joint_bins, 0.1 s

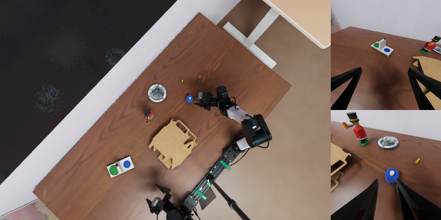R joints -24 100 36 17 -46 -34, 376 -296 77, 74 44 -51, 49 -87 -3, 39. L joints 2 1 8 -27 -2 -9, 218 270 150, 93 9 -35, 14 -98 13, 94. Camera 358 -5 1345, 10 -9 -99, -75 -66 -1

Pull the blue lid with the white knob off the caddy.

128 128 127 129 128 128 102 128 128 128 128 128 128 254
